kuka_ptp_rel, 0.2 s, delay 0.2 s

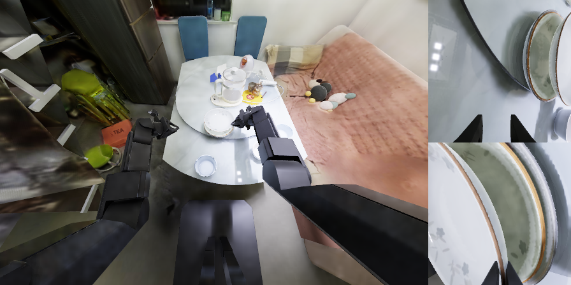R joints -33 -2 -2 -48 -46 -10 71, 660 -88 80, 23 66 -71, -29 -65 -70, 4. L joints 15 -12 4 79 55 9 -70, 594 223 124, 47 -57 -68, 17 -69 70, 20. Torso joints 0. Base. Camera 218 25 636, 50 0 -87, -1 -100 0

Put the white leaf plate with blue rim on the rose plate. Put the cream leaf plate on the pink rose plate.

R: PTP_REL {A1 0.00, A2 0.22, A3 0.00, A4 -0.01, A5 -0.02, A6 -0.20, A7 0.00}
R: GRIP(0.0)
L: PTP_REL {A1 -0.38, A2 -1.51, A3 -0.28, A4 0.42, A5 1.84, A6 0.53, A7 0.75}
L: GRIP(20.3)
